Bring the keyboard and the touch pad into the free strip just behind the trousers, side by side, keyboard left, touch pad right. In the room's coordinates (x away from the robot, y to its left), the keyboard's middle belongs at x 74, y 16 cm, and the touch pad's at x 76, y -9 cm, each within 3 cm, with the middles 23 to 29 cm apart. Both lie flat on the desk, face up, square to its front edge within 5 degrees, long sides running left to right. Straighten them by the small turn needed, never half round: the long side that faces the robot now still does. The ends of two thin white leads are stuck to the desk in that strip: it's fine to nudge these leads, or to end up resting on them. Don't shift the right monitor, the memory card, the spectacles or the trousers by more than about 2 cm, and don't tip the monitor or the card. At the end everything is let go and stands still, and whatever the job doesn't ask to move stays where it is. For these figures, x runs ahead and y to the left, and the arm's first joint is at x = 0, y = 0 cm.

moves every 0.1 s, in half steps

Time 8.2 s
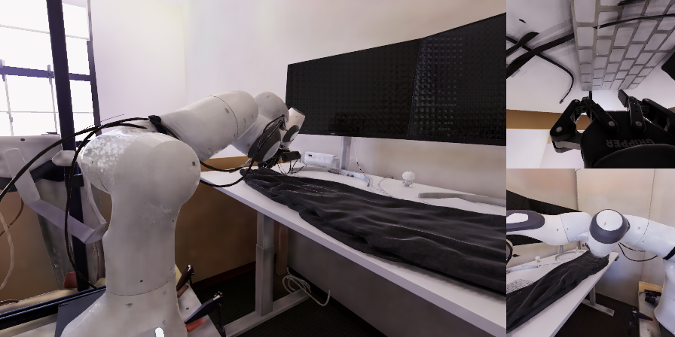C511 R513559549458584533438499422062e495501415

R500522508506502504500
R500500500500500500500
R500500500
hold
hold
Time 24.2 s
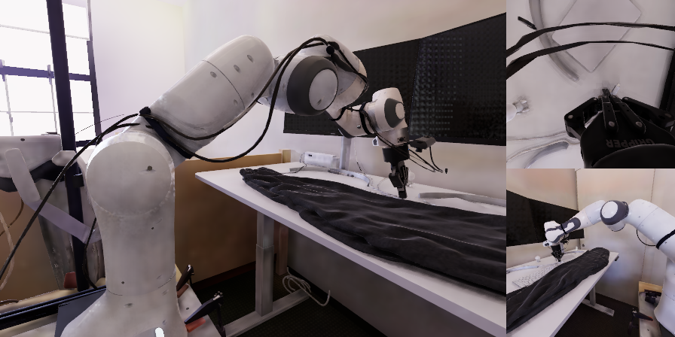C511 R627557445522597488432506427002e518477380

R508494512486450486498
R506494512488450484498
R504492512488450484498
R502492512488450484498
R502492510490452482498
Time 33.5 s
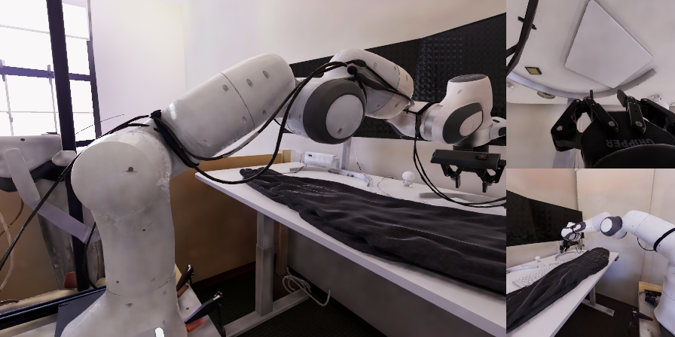C511 R669546429543586529444500583058e528491369

R536504487510552486500
R532504486506550486500
R520502488502536490500
R518506490502534490500
R518508490502534488500
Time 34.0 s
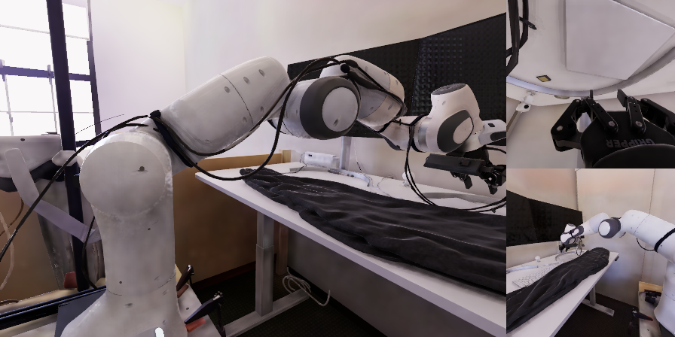C511 R674546427555581521467499594058e528491372

R518508488500532488500
R514512492498528490500
R512514494498526490500
R514512494498524490500
R516512496498524490500
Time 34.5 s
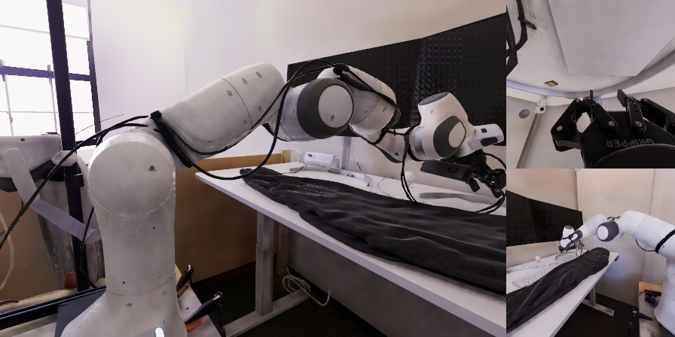C511 R677548425564576509486499599058e527494376

R514510498498518492500
R512504502498510494500
R510498504498504494500
R508494504
R506494504
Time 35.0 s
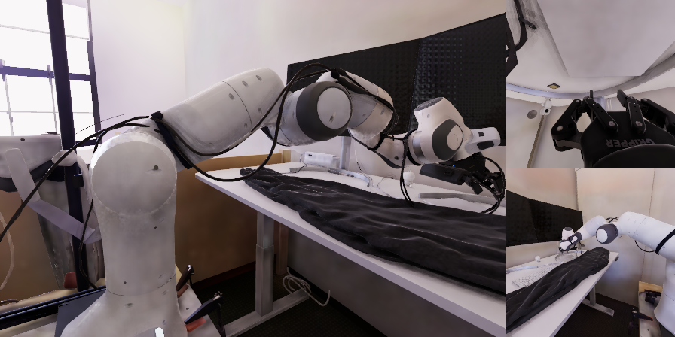C511 R678550424566575506492499600058e527495377

R504496506
R502498506
R502500506
hold
hold
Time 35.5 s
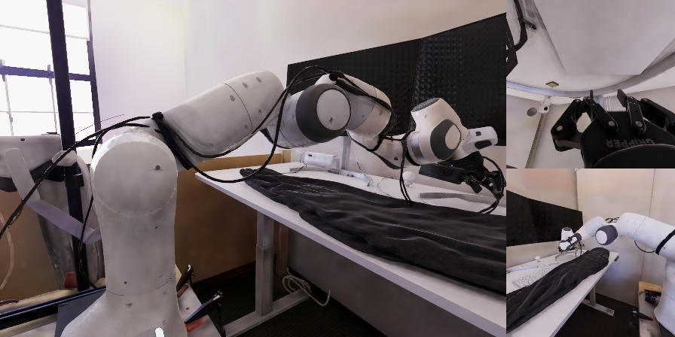C511 R679549425567574505492500600058e527497378

R500502496
R498500496
hold
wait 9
R500512500
R504524504
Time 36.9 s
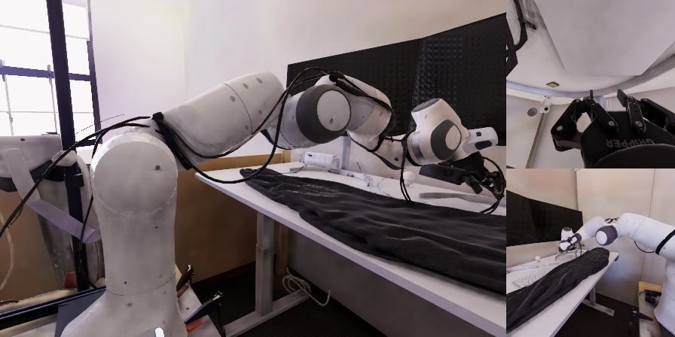C511 R679550425567574505492500600058e527497378

R504532506
R506538508
R508538508
R510534510
R510528510
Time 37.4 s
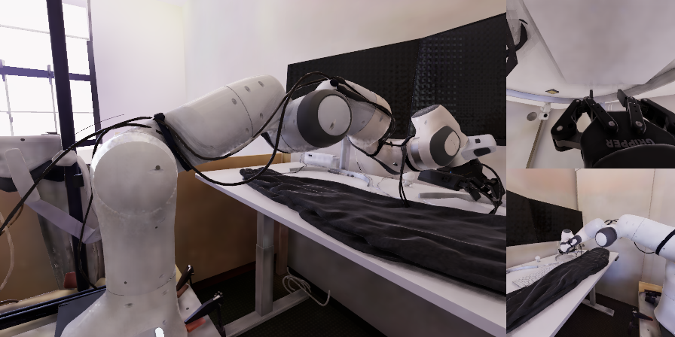C511 R678555424565576504493501600058e527499378

R512526510
R512518508
R512510508
R510506508
R508502506
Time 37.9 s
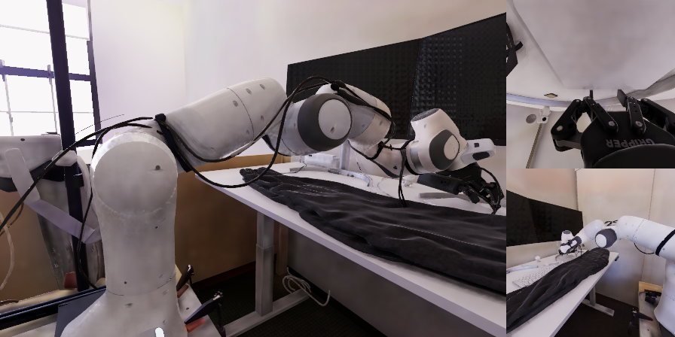C511 R678558425565576504493501600058e527501379

R494502508502496498500
R482502508502492500500
R468504510500484506500
R456504511500476512500
R448500509498472516500
R446500505498470520500
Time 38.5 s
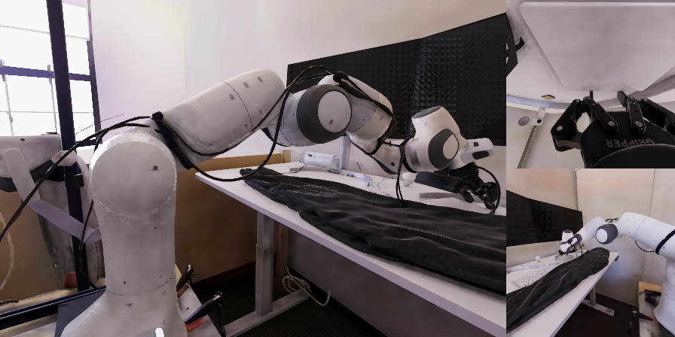C511 R674558426561579508485501599058e527495377

R442502503496468522500
R438506501496468522500
R436508501496468524500
R436508499496468524500
R436508497496466524500
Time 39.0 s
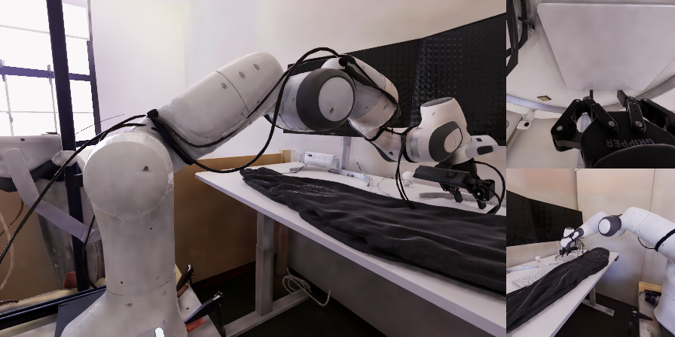C511 R666558426549586514469502595058e526488373

R438506497496466522500
R452506497498474516500
R456506495498476514500
R458506495498476514500
R460506495498478514500
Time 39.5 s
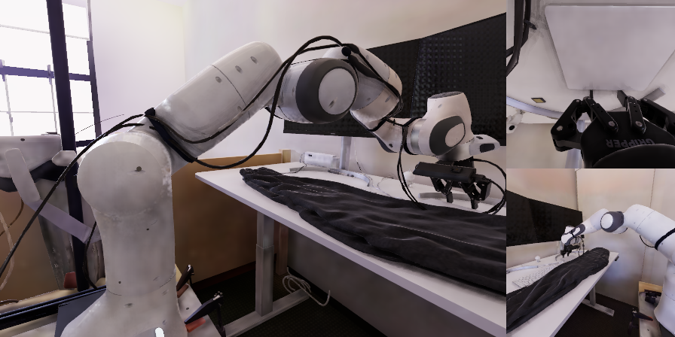C511 R659558425539591516456503590058e525484370

R468504494500482512500
R472502494500484510500
R472502494500484510500
R472504494500482510500
R470504492500482510500
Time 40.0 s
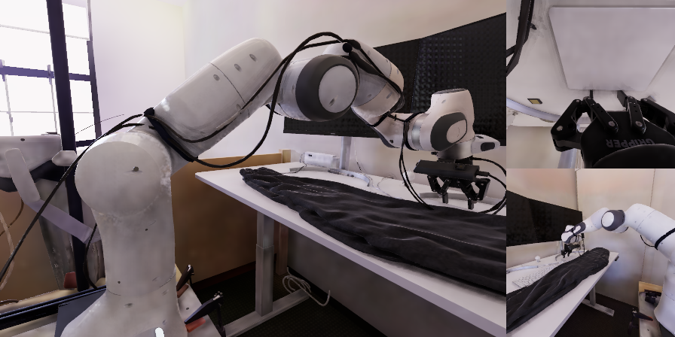C511 R656559425532593516448503586058e525482369

R476502494502484508500
R482502494504490506500
R486500496504492504500
R488502498504494504500
R488502498504494504500
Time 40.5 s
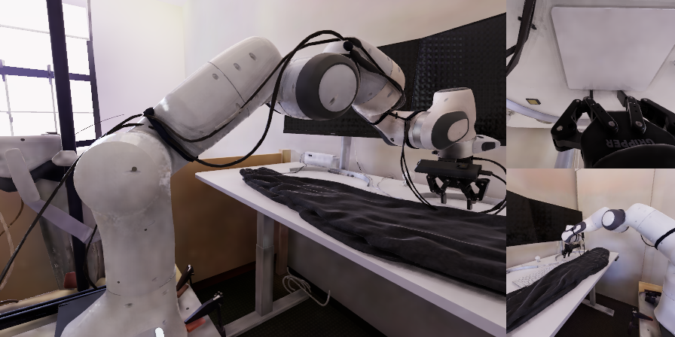C511 R654559424530594517445503584058e525482369

R490500498504496504500
R492500498504496502500
R494500498
R496500500
hold
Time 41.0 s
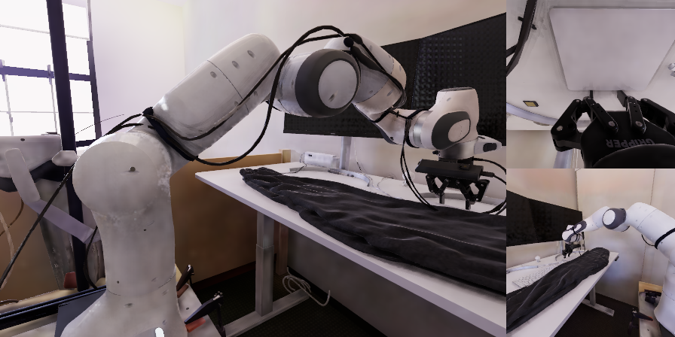C511 R653559424528594519443500582058e525481368

hold
R504500502
R506500502
R506500502
R506500502
R506500502
R504500502
